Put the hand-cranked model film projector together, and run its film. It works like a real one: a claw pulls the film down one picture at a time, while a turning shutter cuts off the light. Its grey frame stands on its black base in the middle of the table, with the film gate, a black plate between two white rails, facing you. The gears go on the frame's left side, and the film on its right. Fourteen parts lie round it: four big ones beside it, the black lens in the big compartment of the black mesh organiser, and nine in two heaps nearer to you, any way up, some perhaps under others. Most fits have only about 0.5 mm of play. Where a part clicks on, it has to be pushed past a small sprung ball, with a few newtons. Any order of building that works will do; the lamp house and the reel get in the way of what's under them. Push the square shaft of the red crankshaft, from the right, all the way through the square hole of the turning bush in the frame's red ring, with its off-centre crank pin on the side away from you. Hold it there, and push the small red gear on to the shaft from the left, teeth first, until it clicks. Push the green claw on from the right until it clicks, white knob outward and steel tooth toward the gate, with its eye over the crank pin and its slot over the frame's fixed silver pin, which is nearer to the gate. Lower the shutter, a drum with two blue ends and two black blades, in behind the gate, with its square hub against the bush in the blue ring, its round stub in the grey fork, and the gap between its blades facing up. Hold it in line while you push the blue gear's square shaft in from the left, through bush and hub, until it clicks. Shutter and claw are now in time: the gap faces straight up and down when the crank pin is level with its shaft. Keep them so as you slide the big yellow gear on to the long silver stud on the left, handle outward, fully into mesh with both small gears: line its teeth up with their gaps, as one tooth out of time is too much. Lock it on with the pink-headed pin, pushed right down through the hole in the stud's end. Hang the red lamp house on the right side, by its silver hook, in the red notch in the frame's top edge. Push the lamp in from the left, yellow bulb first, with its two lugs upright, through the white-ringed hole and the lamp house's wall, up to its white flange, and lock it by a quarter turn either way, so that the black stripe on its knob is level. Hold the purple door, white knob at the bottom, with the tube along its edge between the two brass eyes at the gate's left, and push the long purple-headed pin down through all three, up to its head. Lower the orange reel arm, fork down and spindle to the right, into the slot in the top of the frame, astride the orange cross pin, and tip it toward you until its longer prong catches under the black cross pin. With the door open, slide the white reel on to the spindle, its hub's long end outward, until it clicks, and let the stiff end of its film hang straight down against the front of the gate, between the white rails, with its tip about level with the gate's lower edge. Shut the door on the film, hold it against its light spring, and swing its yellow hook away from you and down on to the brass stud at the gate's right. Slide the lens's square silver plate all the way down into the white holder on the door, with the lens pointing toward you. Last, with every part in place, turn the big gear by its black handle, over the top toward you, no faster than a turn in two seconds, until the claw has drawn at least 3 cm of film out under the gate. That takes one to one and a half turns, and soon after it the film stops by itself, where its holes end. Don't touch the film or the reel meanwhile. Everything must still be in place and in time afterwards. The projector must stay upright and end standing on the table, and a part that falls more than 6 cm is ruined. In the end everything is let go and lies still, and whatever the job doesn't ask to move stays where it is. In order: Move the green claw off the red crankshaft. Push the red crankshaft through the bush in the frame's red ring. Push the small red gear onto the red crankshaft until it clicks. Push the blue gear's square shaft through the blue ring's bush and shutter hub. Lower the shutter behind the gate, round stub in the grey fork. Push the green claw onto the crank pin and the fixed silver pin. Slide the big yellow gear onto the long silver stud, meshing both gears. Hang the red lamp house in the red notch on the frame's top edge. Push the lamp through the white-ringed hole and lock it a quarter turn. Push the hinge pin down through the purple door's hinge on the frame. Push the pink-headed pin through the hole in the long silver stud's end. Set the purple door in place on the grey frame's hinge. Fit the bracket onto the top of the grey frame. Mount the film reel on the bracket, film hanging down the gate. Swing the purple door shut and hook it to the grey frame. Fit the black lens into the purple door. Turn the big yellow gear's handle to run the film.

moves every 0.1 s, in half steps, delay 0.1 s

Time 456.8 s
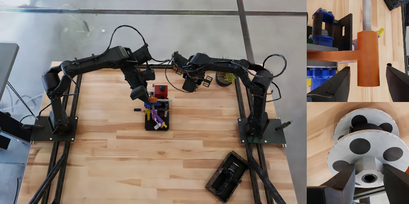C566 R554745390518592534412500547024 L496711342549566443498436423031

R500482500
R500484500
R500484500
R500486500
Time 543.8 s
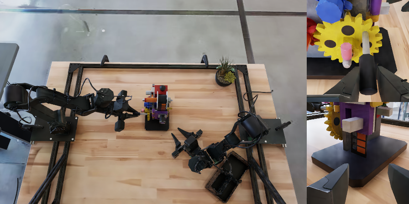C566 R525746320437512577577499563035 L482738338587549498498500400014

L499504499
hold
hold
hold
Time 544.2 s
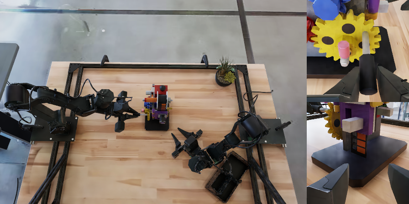C566 R525746320437512577577499563035 L483739337587549498498500400014

hold
L500500500499500501514
L500500500499500501510
L500500500500500500508
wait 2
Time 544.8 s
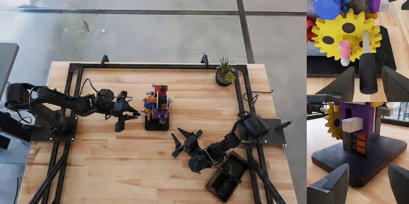C566 R525746320437512577577499563035 L482739337587549498498500400023

hold
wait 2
L489494500
L477488501
L466482501
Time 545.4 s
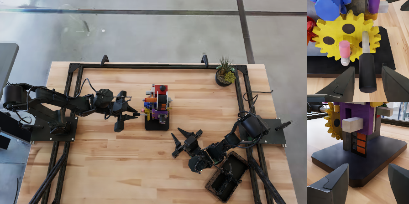C566 R525746320437512577577499563035 L481737338587549498498500400023

L463482502
L467484500
L482492499
L484492499
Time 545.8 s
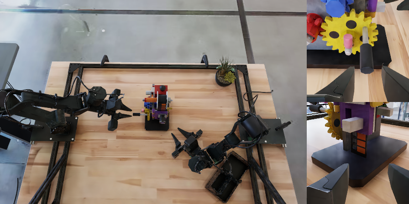C566 R525746320437512577577499563035 L475734338587549498498500400023

L484492499
L483494498
L487494499
L489496500
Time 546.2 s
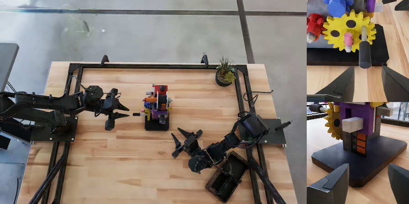C566 R525746320437512577577499563035 L472732338587549498498500400023

L489494500
L490496499
L490498499
L490496499
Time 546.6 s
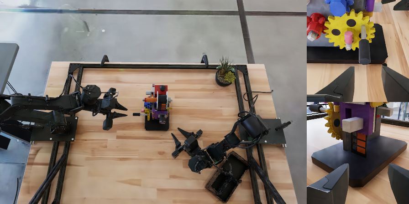C566 R525746320437512577577499563035 L470732338587549498498500400023

L494500500
hold
hold
hold
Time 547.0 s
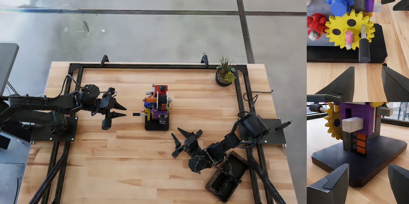C566 R525746320437512577577499563035 L470731338587549498498500400023

hold
hold
hold
hold
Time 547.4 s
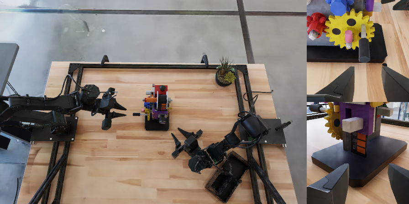C566 R525746320437512577577499563035 L470731338587549498498500400023

hold
hold
hold
hold
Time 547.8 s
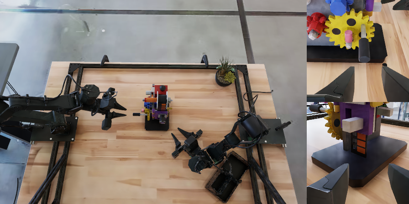C566 R525746320437512577577499563035 L470731338587549498498500400023

hold
hold
hold
hold
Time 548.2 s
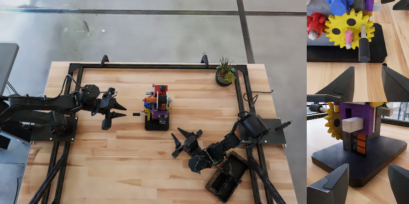C566 R525746320437512577577499563035 L470731338587549498498500400023

done
